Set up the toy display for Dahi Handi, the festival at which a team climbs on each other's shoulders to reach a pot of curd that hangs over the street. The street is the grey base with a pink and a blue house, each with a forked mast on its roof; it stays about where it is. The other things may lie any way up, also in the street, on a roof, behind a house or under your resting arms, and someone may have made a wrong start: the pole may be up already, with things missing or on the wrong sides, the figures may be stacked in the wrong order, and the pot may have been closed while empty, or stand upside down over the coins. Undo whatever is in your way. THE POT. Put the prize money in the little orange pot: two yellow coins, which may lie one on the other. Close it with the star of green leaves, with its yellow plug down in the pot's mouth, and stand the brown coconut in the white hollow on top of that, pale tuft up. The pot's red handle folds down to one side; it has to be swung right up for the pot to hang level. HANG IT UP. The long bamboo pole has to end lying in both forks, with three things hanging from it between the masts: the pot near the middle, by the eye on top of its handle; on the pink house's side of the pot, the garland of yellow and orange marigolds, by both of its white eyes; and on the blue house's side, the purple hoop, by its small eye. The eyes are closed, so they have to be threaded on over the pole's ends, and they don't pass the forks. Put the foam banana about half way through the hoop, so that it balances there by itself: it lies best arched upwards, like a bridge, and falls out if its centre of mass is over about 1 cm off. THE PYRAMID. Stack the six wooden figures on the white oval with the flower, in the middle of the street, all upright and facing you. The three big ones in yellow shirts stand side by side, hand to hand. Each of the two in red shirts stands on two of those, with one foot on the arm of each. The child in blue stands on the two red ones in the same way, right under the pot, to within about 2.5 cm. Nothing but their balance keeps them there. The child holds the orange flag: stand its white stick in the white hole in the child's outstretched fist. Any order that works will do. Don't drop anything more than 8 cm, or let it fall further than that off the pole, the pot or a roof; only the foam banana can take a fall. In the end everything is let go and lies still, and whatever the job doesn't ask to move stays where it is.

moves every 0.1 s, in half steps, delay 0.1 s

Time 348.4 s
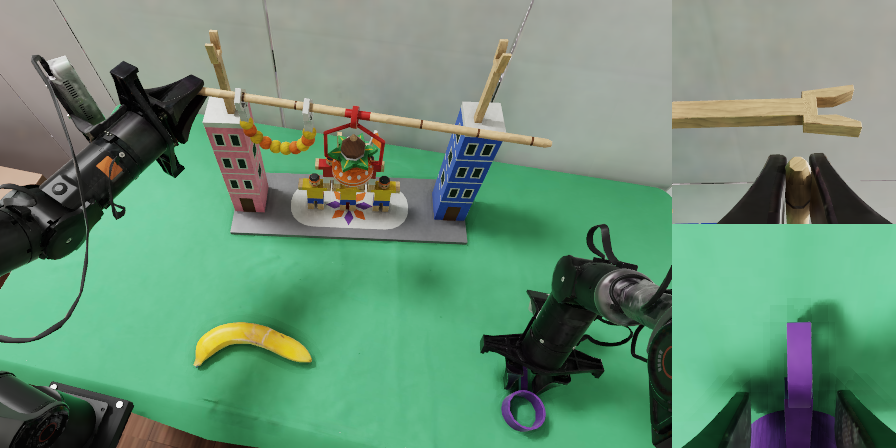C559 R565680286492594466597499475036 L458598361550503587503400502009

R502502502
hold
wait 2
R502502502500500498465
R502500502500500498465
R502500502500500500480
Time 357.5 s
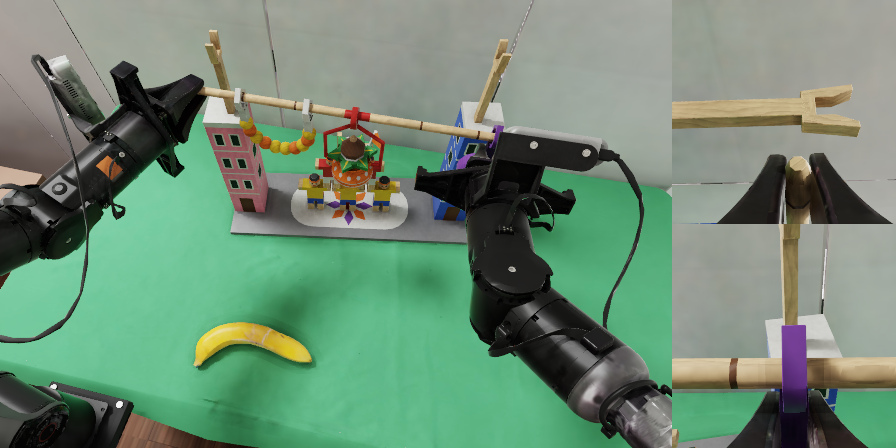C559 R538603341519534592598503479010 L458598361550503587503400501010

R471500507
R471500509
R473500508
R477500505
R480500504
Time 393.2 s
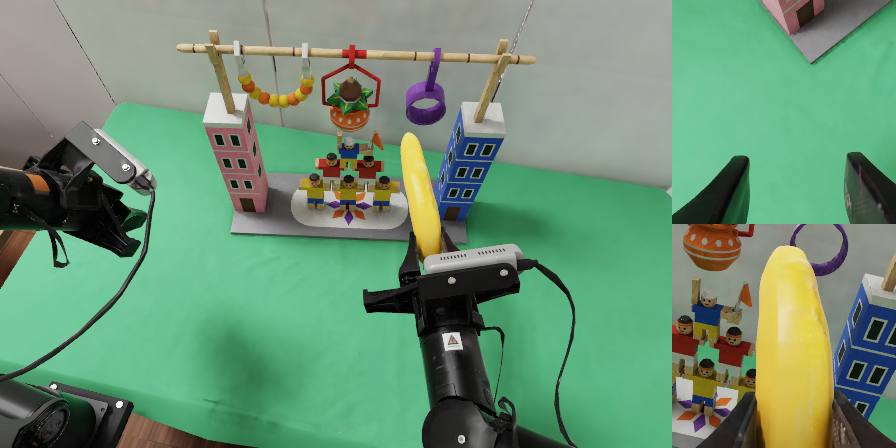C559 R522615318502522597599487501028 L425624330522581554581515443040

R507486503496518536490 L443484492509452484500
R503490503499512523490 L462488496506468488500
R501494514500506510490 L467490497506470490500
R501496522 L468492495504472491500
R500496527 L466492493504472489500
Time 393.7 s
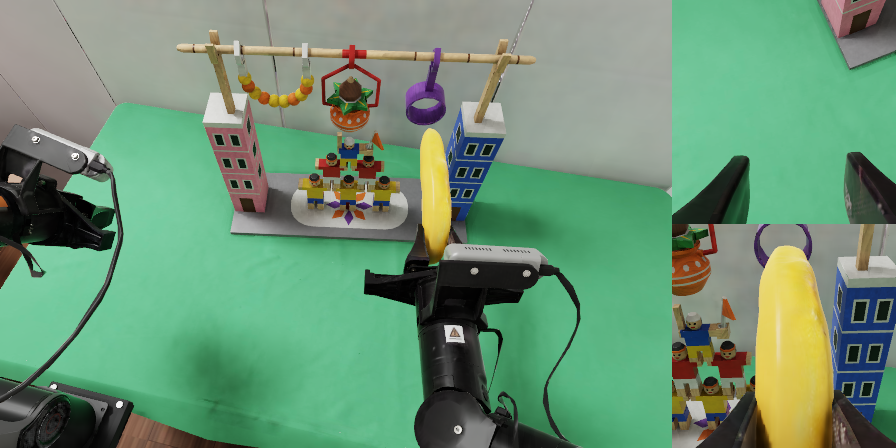C559 R524614320508525597600503491028 L416622328514577562594510466040

R495498522 L474494495503480493500
R489500513500494498490 L481496496503484495500
R487500507500494498490 L487498497503484493500
R489498505500494498490 L483498498503484493500
R491498504 L483496498503484493500
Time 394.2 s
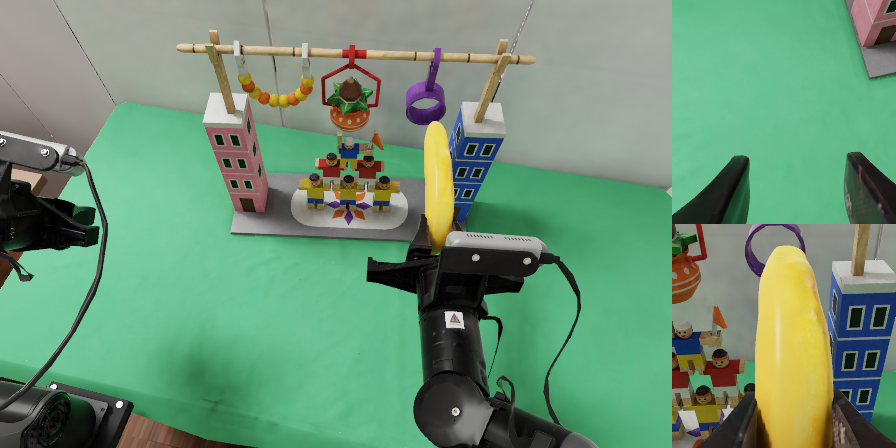C559 R525614322508525597600503491027 L412620327509575566598506479040

R490498502 L483496498503484495500
R492498502 L483496496501484494500
R494498501 L485498497501488496500
L492500500502492498500
hold
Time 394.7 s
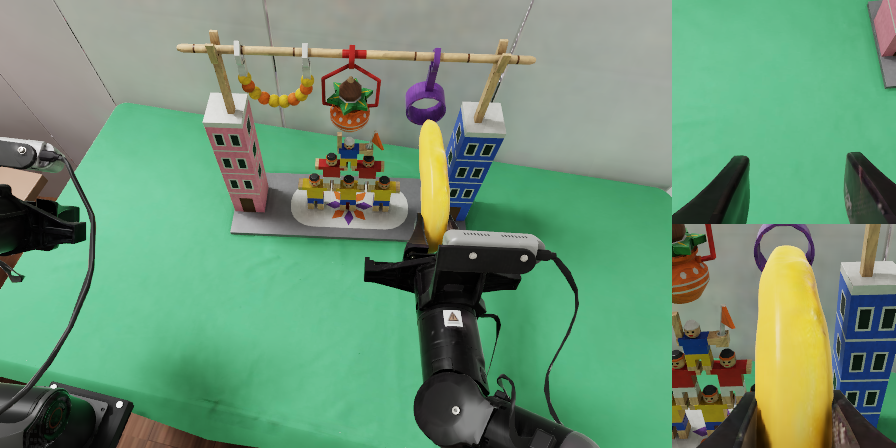C559 R524613323506524597600504493027 L408619325505574567599504488040

hold
hold
L501498504
L501498504
hold
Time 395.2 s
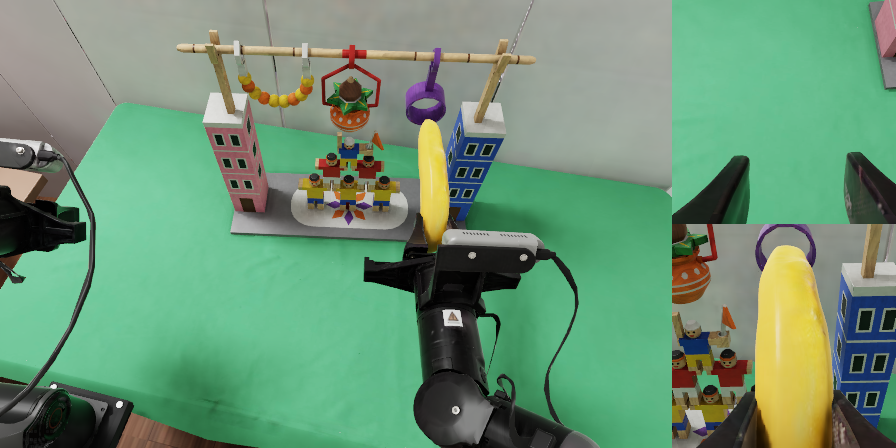C559 R524613323506524597600503493027 L408620325505574567599504489040

hold
L501498504
hold
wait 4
R496498499498502500490
R491494498
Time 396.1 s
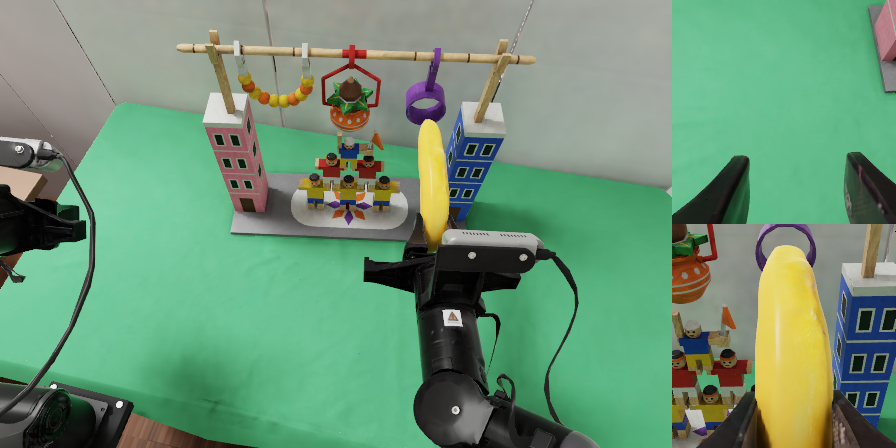C559 R523613323506524597600503493027 L408619326505573568599503489040

R499496513
R506502525498504500490
R506508538500504502490
R503510540504502501490
R501510543507500503490
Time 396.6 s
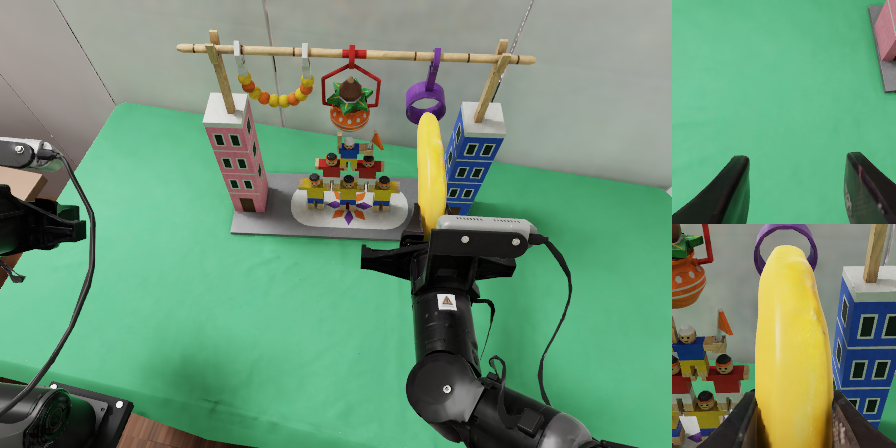C559 R523614328508525596600501491027 L408619326505573568599503489040

R501510543507500503490
R501506543505500505490
R501504543505500505490
R503502542501500504490
R503500542
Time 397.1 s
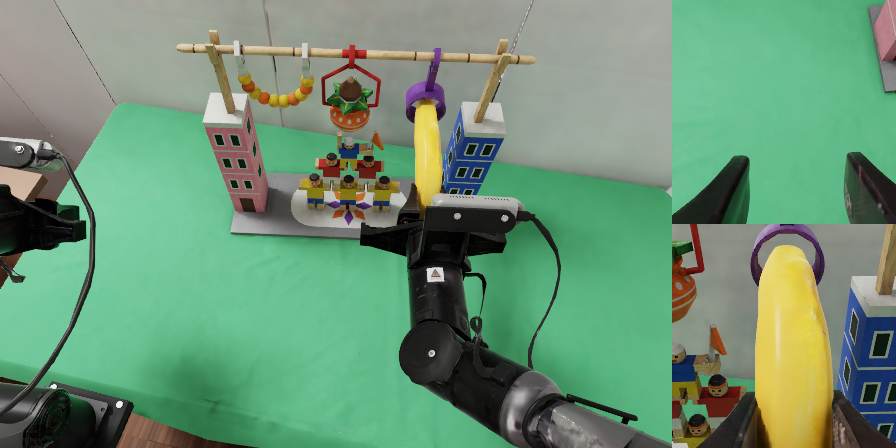C559 R524616337508522597600502491027 L408619326505573568599503489040

R503496542495500503490
R504496544493500504490
R504496544494498501490
R505502542
R504504538496500501490
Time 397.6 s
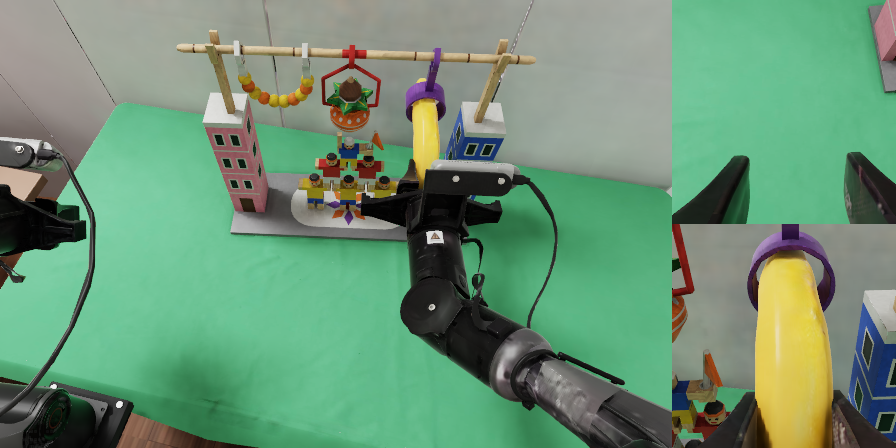C559 R524616346507526596600503492027 L408619326505573568599503489040

R504500534
R503498522
R504498518496500501490
R504498518494500501490
R503498514
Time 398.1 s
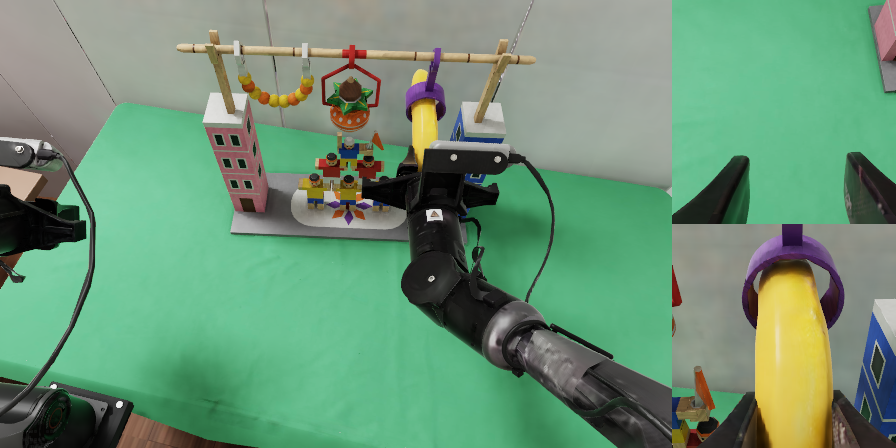C559 R524616352506528596600503493027 L408619326505573568599503489040

R505500511494502501490
R505502511492502502490
R505502511492502502490
R505502513488502503490
R505502513486502503490
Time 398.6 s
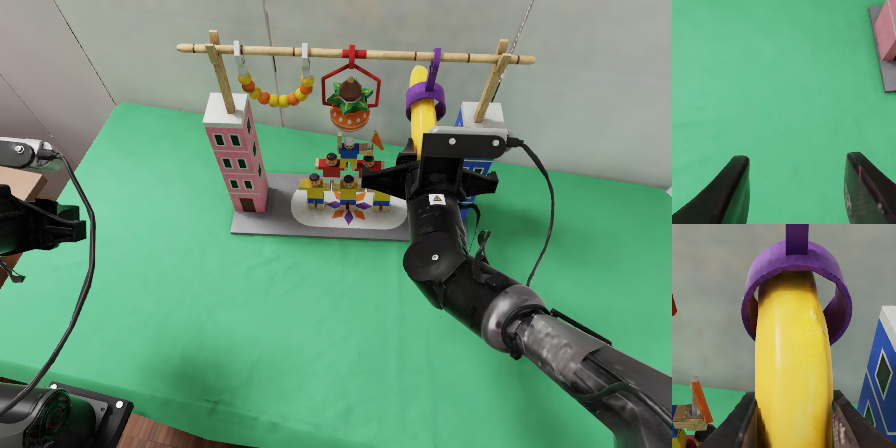C559 R524616355507532594600502492027 L408619326505573568599503489040

R504500509488502503490
R503502505493502504490
hold
hold
hold
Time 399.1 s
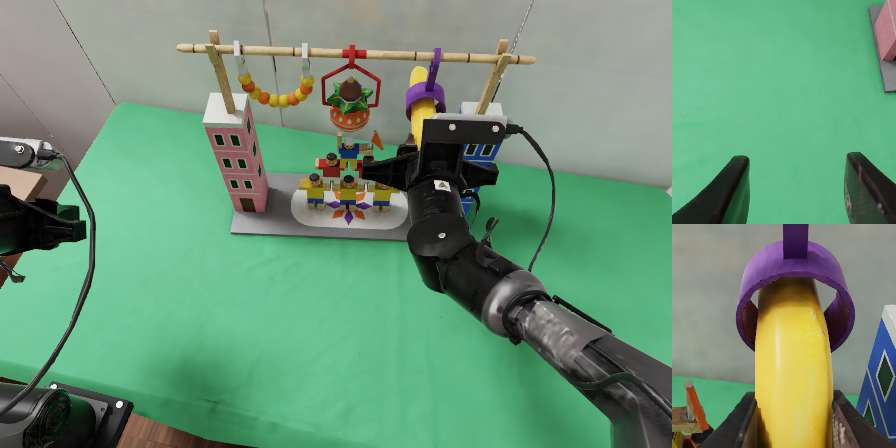C559 R525616356507537593600502492027 L408619326505573568599503489040

hold
hold
hold
hold
hold
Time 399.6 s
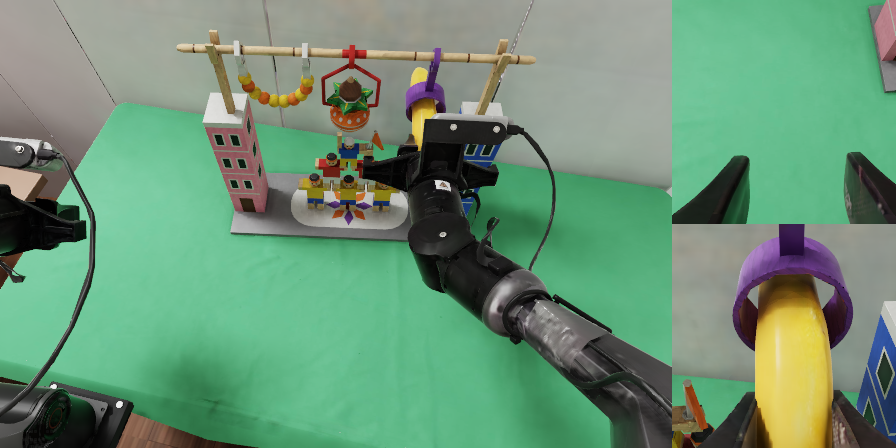C559 R525617356507537592600503491027 L408619326505573568599503489040

R500496498500500500538
R500496498500500500538
R500496500500500500530
R500498500500500500510
hold
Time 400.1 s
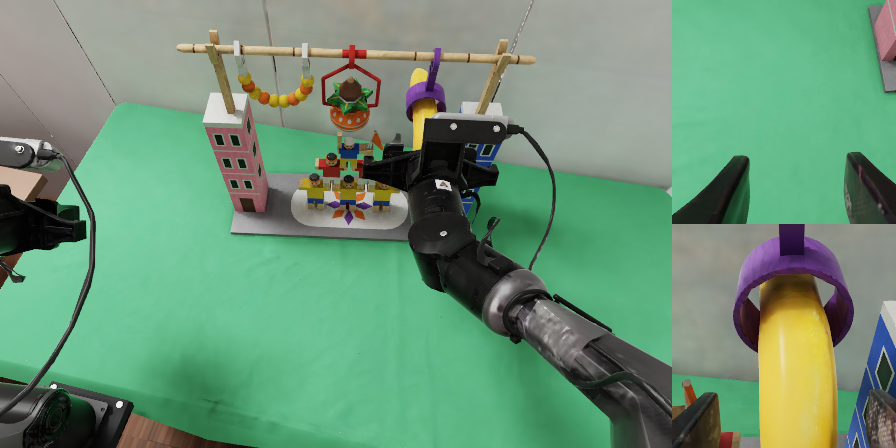C559 R525616356507538592600503491063 L408619326505573568599503489040

hold
hold
R497492478
R492486457502498498500
R495484442502494500500
R500488436500492502500
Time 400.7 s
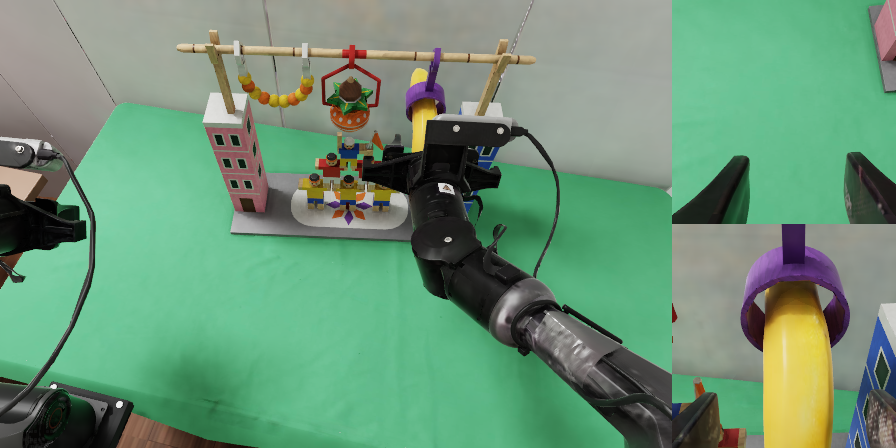C559 R524613351505537593600504493064 L408619326505573568599503489040

R530496450498484511500
R551506462496476519500
R561514460490476521500
R561518451485482516500
R560516448484486510500
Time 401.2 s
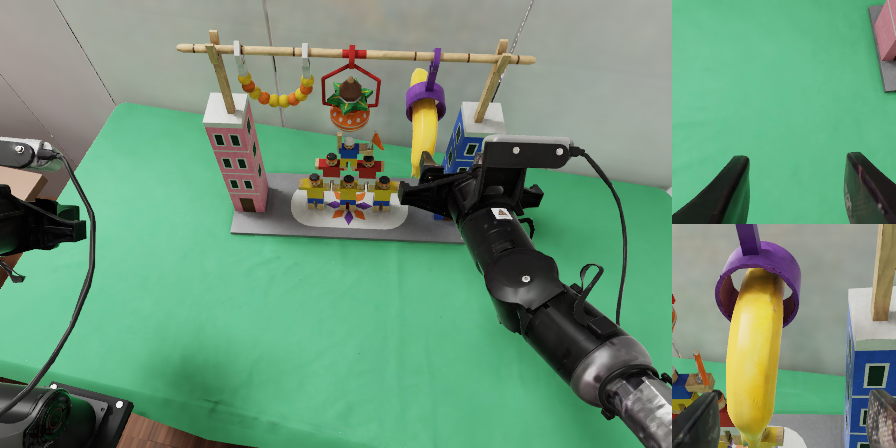C559 R534611342490538592599515504064 L408619326505573568599503489040

R559516442481492506500
R550518442481496506500
R535520453482500502500
R538522450478504501500
R531520462484504500500
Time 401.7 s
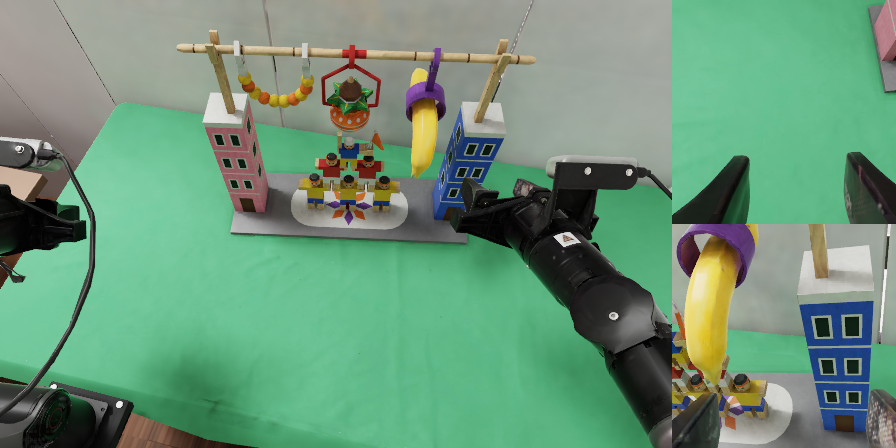C559 R544612332485546587598519506064 L408619326505573568599503489040

R537518453482508500500
R545518443479510499500
R554522430475514499500
R538520449481510498500
R535520445481512498500
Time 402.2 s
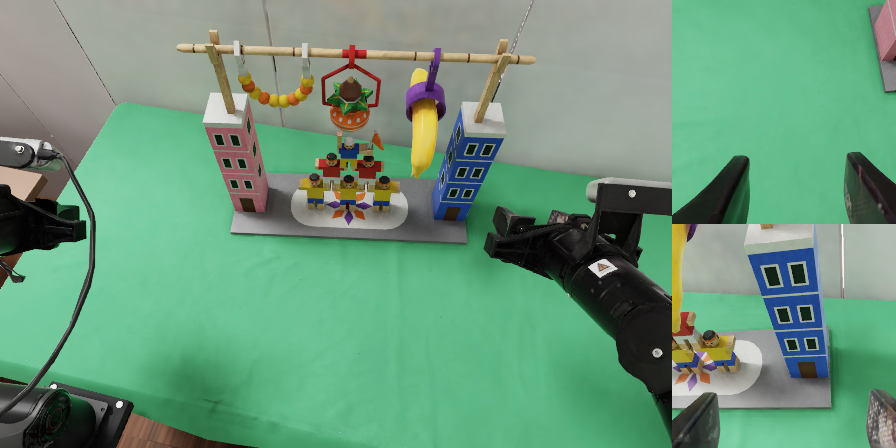C559 R553613321491557582598518498064 L408619326505573568599503489040

R539520438479516497500
R549522427474520495500
R536520449481514498500
R535518447481516496500
R536514443481518496500
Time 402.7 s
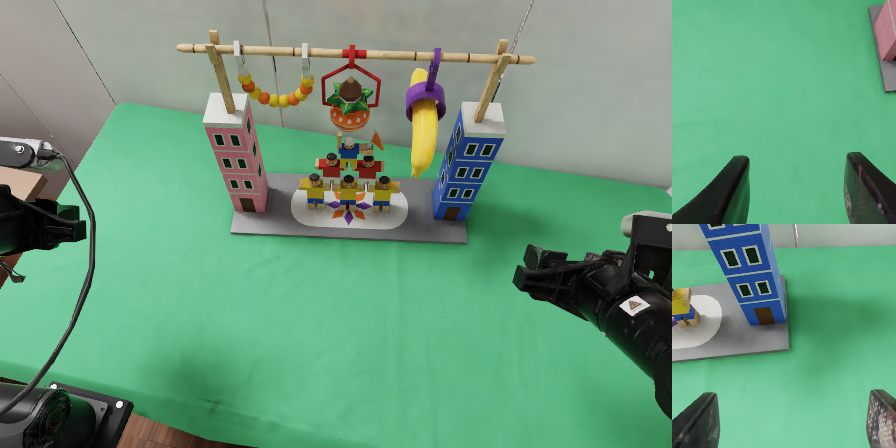C559 R560616310500567574598514487064 L408619326505573568599503489040

R539512436480522494500
R532510452485518495500
R526508461489516496500
R525506466489514498500
R524504468491514498500
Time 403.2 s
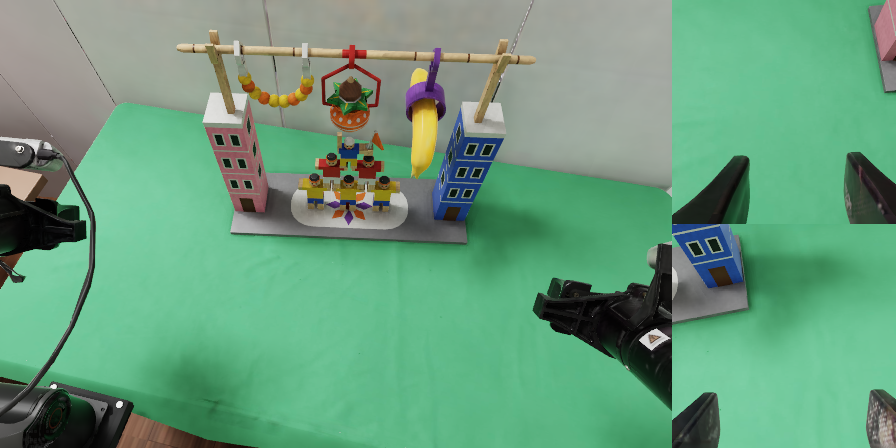C559 R566618299510575566596509475064 L408619326505573568599503489040

R518506471491512498500
R516504478493510497500
R514504480493510497500
R513502483495508497500
R513502485496508499500
